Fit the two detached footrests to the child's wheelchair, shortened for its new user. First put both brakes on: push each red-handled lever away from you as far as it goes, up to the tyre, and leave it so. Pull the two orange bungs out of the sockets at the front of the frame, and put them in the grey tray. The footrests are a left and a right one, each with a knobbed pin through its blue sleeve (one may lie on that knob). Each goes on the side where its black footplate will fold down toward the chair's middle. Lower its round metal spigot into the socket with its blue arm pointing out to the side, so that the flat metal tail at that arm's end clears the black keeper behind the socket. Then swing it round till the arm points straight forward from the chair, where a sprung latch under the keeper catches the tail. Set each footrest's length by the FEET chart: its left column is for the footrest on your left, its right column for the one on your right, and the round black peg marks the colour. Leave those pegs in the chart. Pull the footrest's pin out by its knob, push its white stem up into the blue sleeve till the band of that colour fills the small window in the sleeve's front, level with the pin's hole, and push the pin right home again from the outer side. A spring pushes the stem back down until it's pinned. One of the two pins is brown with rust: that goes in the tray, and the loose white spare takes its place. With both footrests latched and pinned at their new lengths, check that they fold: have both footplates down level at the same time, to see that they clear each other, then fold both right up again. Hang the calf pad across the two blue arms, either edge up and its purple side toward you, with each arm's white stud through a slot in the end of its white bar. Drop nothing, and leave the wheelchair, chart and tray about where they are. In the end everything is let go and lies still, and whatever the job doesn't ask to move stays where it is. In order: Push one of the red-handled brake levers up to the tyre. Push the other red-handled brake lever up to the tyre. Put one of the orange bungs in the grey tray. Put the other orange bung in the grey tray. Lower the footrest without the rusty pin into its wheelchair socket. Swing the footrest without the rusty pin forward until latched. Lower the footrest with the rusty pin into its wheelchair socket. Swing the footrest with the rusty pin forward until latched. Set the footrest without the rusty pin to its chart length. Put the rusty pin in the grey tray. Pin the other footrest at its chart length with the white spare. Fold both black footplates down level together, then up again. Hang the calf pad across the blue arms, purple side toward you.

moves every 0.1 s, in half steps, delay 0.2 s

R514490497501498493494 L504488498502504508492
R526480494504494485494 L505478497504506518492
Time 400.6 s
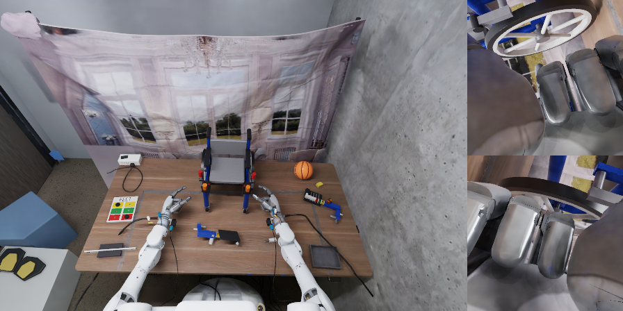C548 R539778431410497543463456418095e586753292 L447777425591497541463541584095e408753286

R550458489507490470482 L509456496507512532482
R564444484509486460485 L514444493507516541486
R558430482510484453478 L514430493509518545479
R543426479511482450483 L517428494511520546485
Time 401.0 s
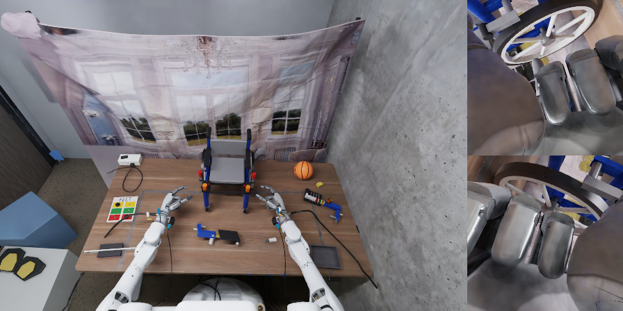C548 R546774429408510538461463415076e594748291 L448772424593511536462533587075e403749286

R512422474510480448476 L517426494512520547479
R492422475511480445485 L518424496510520548486
R463422474511478450491 L519424493510520547490
R446424476510480453500 L519424493511520546500
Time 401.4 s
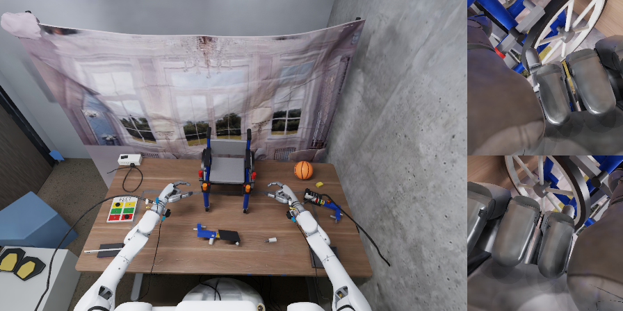C548 R553761425413541528463483409041e609734289 L451760423588540526466515593043e391739287

R450440480509486464500 L515442495509514536500
R460456486506490477500 L513458498505510524500
R479484493502494490500 L508482498502506513500
R489494496 L504492498
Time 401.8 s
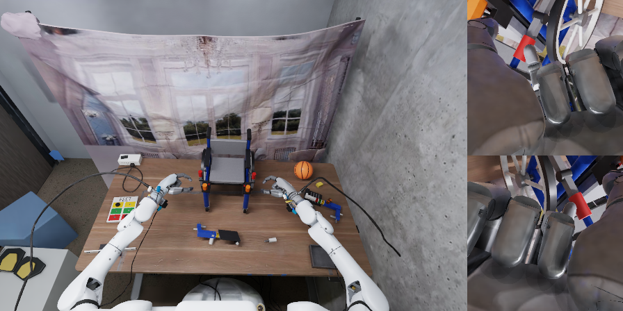C548 R545748421425563522470499405036e616722291 L453748422576562519474501597036e384728290

hold
hold
hold
hold
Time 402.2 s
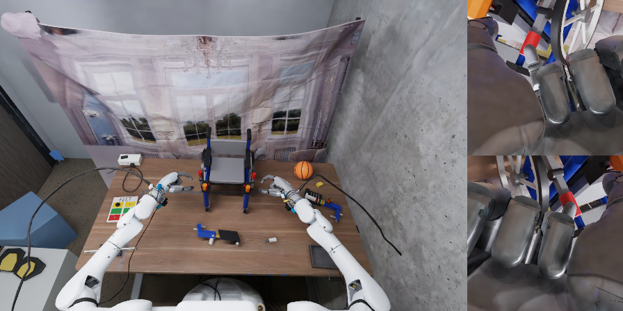C548 R543747421427564521472500404036e616721292 L454746422574564519476500597036e384727292

R487504509500500500488 L516506510500500500489
R472508520500500500488 L529510522500500500489
R453510532500500500481 L545510533500500500480
R445510538500500500486 L553512541500500500486
R456504542501500502488 L545504547501500497489
R471498545501500502495 L531500549501500497495
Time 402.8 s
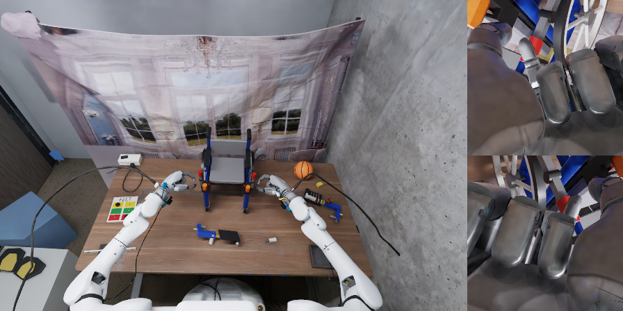C548 R537749425427565522472500404009e613725296 L460749426574565519476499597009e387729296

R489496550 L512496552
R496494551 L505494551
R498498550 L503496552
R499500552 L503500552
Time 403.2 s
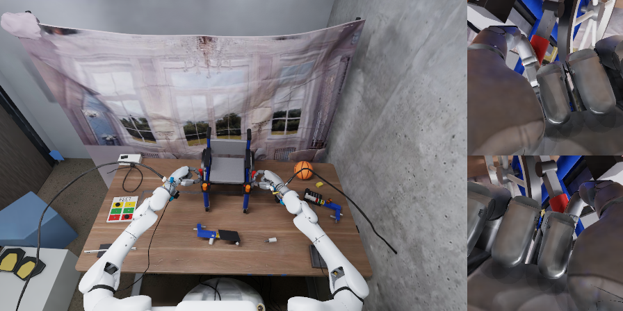C548 R533750434427565522472500404000e607728304 L465750435574564519476500597000e394732305

R498502546 L503502547
R498502541 L504504540
R498504532 L504504531
R499504525 L503504525
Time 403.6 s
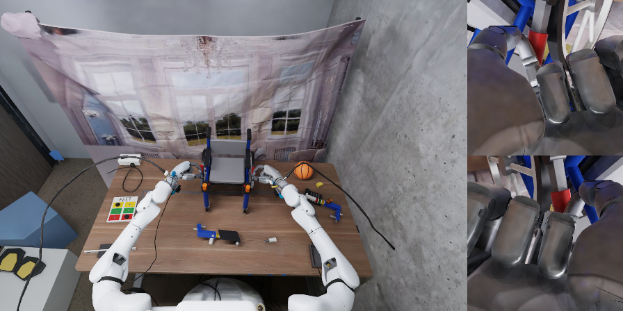C548 R533751443427565522472500404000e602729311 L465751444574564519476500597000e399731312

R497502513 L503500514
R498500505 L503498505
L504496503
L504496503
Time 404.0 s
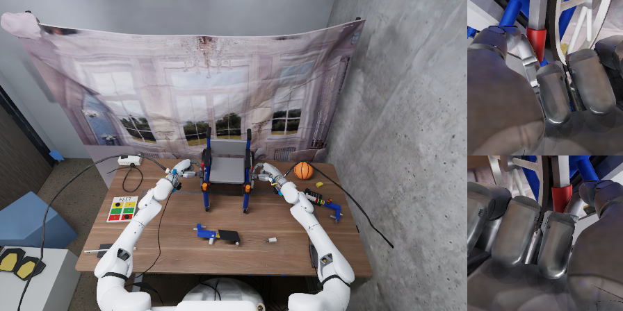C548 R533752446427565522472500404000e600729315 L465752448574564519476500597000e401731316

L504496503
L504496503
L504496503
L504496503
L504496503
L504496503
L504496503
L503496501
L503496501
R504492489 L496490488
R508486476 L490482476
R525470452501498502514 L463484451500500500514
R537460435502494504508 L442490433500500500509
R524450412502486508518 L438504419499500503523
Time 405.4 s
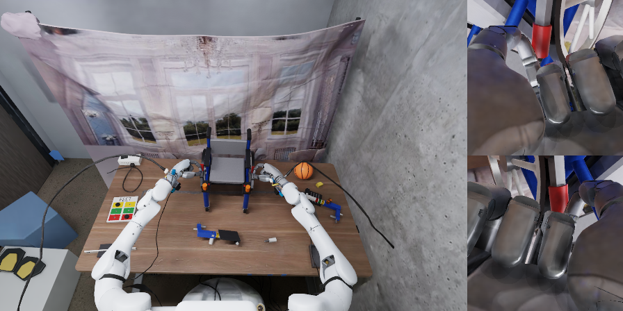C548 R533751444427565522472500404000e601728313 L465750446574564519476499597000e400731314

R503446398501480511514 L448512417499500503518
R492468411502476513525 L454518425500500500527
R491490433504476512519 L453520436500500500519
R488528466500478513512 L447522455498500501524
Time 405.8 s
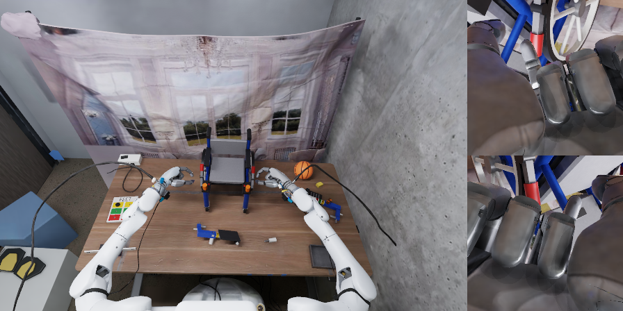C548 R537740427420559514483500401022e611725301 L453749431574564519476499597028e388728299

R484552490501478515506 L442520468498500501518
R471552501500486509500 L445516487498498501510
R464538504 L448516499
R462518503 L468508503
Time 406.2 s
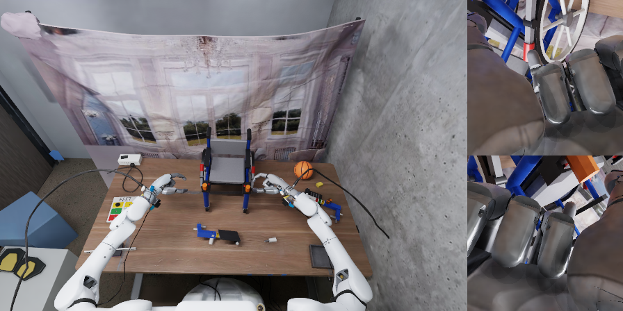C548 R534743419415552502498501400038e609728301 L445751423575564518477499597056e383726291

R463516502 L485504501
R478508500499500503460
R490500498501500502460
R497498499500500500484
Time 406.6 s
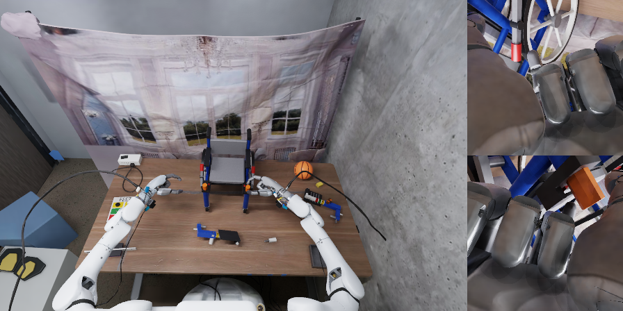C548 R527750420414551500500500400029e605732303 L439753423574564519476500597057e382725290

R500498500500500500484
R500498500500500500484
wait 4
R500482500
R500464500
R504438496
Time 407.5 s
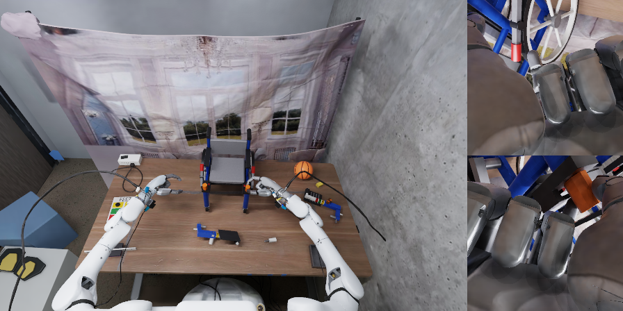C548 R526750420414551500500500400018e605731303 L438753423574564519476500597057e382725290

R509426491501500497490
R545460456497502484490
R576500420493504472490
R596534401489504465490
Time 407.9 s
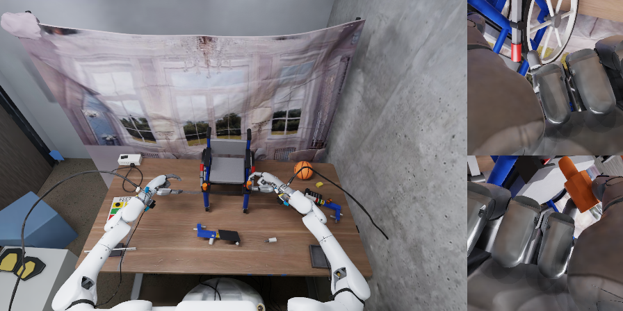C548 R527741419414551500499499400018e608728302 L438753423574564519476500597057e382725290

R595542395487502464490
R597548399486502462490e536394406
R595556399485502461490e515480399
R611568394485506461490e503542385
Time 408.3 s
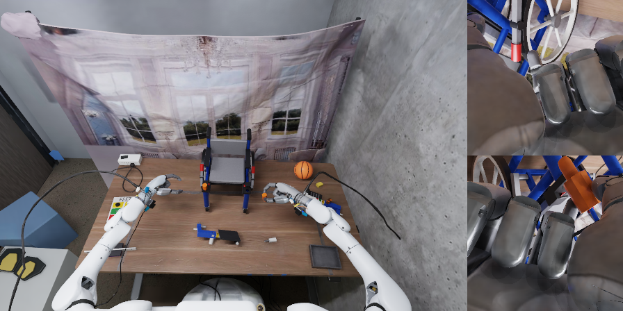C548 R545742403426567499495494400018e623707286 L438753423574564519476500597057e382725290

R635566393484510459490e499552376
R646570399485512456490e494542385
R629564414486510462490
R607566427488506466490
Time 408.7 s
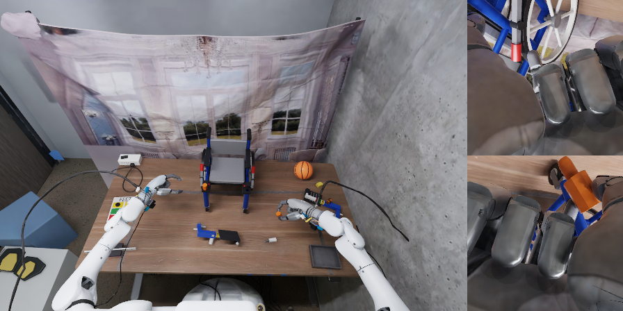C548 R566755383450586492491486401018e624708267 L438753423574564519476500597057e382725290

R607574432487506464490
R605582437487506464490
R602586441487506464490
R600594446486506467490
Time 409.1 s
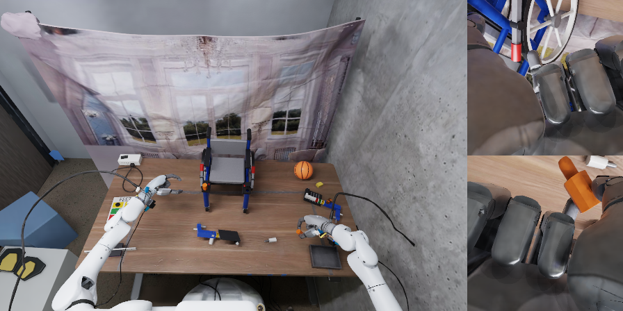C548 R589769369474596487482481403018e623710254 L438753423574564519476500597057e382725290

R602600450486506467490
R591600458486506471490
R574596461488504475490
R546584475492502484490e499510507
